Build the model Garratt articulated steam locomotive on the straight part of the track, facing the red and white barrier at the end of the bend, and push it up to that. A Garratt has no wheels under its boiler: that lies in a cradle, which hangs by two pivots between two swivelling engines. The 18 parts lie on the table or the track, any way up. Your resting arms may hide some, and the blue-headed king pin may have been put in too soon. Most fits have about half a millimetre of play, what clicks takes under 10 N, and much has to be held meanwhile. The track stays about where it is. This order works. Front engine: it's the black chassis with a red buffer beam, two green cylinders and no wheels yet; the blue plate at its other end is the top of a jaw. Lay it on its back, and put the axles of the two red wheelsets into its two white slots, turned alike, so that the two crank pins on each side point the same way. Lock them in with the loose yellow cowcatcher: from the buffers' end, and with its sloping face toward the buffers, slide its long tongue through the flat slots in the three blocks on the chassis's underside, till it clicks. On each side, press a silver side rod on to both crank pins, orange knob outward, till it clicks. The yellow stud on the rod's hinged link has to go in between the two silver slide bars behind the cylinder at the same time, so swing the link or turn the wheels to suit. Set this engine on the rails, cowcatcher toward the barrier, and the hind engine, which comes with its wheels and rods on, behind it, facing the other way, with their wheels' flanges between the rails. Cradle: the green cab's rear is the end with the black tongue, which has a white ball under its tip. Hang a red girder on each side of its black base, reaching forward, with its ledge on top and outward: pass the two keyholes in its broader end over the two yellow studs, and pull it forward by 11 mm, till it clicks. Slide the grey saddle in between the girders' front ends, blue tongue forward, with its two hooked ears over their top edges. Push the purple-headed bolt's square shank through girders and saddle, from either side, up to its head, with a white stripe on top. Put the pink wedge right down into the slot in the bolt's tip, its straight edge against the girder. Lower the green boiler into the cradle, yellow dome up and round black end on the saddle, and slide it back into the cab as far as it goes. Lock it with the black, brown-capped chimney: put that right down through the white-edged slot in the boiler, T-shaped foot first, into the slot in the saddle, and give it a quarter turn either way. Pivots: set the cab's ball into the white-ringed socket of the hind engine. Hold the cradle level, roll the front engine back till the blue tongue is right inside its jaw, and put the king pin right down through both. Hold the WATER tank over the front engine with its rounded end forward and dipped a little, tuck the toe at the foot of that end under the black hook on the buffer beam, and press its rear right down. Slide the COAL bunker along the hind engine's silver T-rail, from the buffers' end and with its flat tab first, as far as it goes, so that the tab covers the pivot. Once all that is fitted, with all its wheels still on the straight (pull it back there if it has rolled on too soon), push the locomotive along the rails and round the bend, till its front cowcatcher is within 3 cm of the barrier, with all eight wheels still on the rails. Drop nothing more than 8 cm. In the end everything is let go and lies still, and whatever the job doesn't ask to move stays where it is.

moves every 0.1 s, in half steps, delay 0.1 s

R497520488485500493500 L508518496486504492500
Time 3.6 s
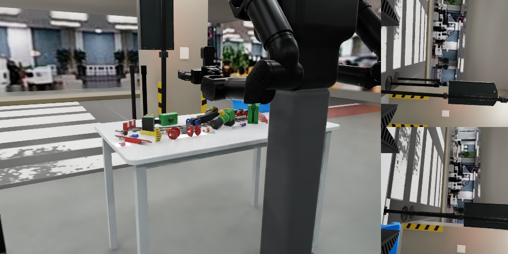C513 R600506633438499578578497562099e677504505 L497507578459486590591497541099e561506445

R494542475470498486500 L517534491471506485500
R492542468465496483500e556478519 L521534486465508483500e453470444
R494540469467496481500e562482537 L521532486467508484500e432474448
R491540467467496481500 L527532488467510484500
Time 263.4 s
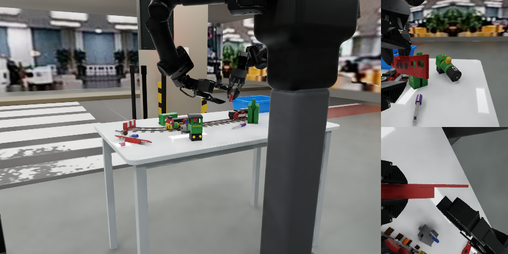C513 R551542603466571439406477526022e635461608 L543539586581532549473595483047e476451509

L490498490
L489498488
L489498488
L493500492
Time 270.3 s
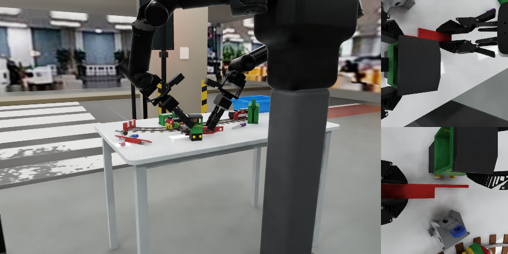C513 R521574571452587489477500597022e618473599 L503566552569570516522500403062e474458499

L500500500500500500460
L500500500500500500460
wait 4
R504502495
R505506491
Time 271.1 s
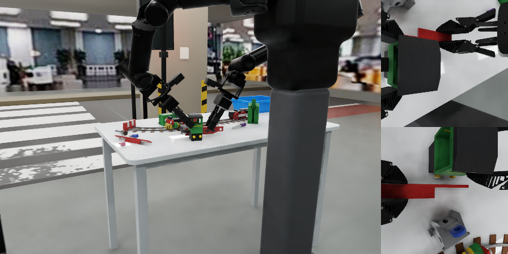C513 R521575571452587489477500597022e618473598 L503566552569570516522500403062e474458499

R505504491
R505506491498502499490
R506506489
R505504491e508518493
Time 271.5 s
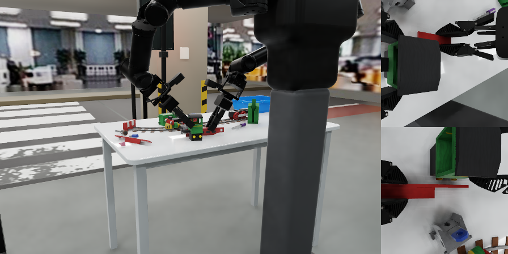C513 R522576570452587489478500597022e618474598 L503566552569570516522500403062e474458499

R502500494e507514495
hold
hold
hold
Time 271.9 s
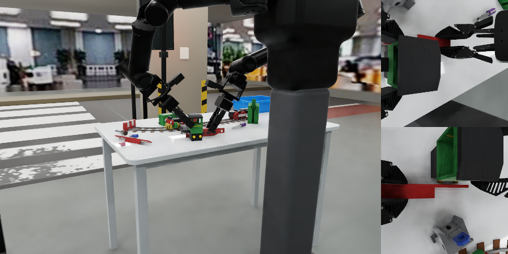C513 R522576569452587489478500598022e619476597 L503566552569570516522500403062e474458499

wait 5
R500500497
hold
hold
R500500497501498498490
R501500493
R501500493
R502500494e507512495
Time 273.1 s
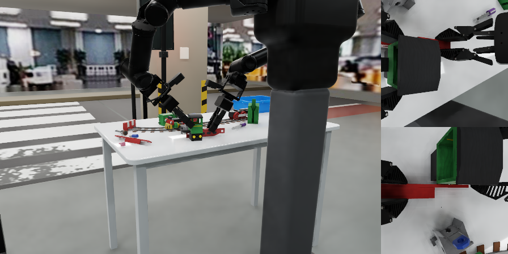C513 R522576568453587489477500597022e619476597 L503566552569570516522500403062e474458499

R502502494e507514495
R502502491
R503502490
R503502487
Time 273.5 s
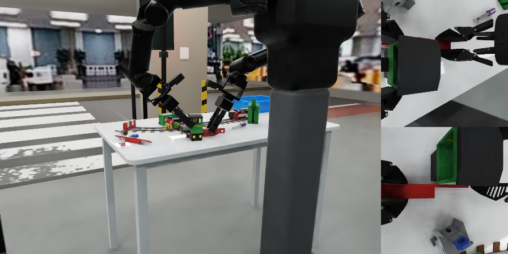C513 R522576567453587490478500597022e620477597 L503566552569570516522500403062e474458499

R503502487
R502502488
R502502488
R502502488
R503502490
R503502490
R503500490
R503500490
R502500491
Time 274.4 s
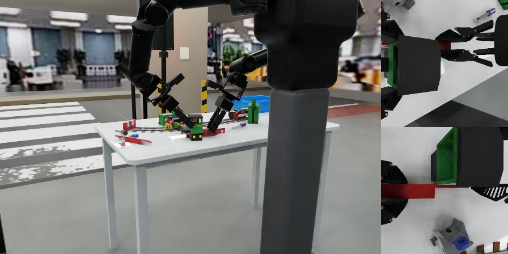C513 R523576566453587489477500597022e620478597 L504566552569570516522500402062e474458499

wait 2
R503500502
R505500504
R507500503
R509502505500498500490
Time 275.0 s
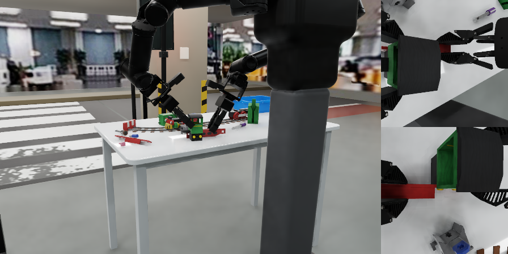C513 R523576566453587489477500597022e620478597 L504566552569570516522500402062e474458499

R509502505
R510500503
R510500503e516510500
R509500502e516512500
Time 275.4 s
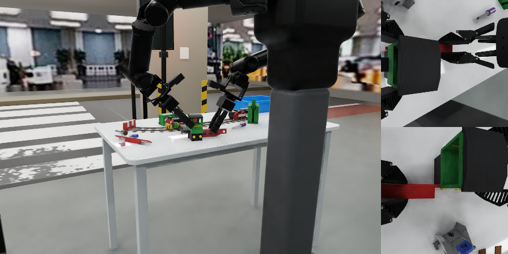C513 R524576566453587489476500597022e621478597 L504566552569570516522500402062e474458499

R507500501
R509502502
R510502503
R510502503
